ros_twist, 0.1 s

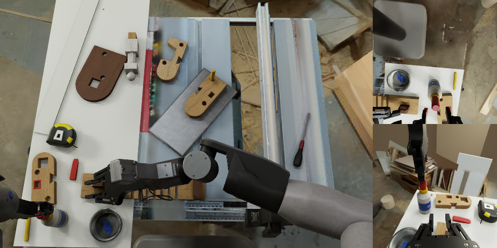R 293 246 100, -15 94 -30, 99 15 0, 23. L 236 342 152, 1 1 -100, -12 99 0, 39. Camera 172 32 909, 33 0 -95, 1 -100 0

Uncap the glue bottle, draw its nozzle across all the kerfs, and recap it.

right_twist: {linear: {x: -0.044, y: 0.042, z: -0.016}, angular: {x: 0.05, y: 0.05, z: 0.07}}
right_gripper: {position: 0.024}
left_twist: {linear: {x: 0.000, y: 0.000, z: 0.000}, angular: {x: 0.00, y: 0.00, z: 0.00}}
left_gripper: {position: 0.040}
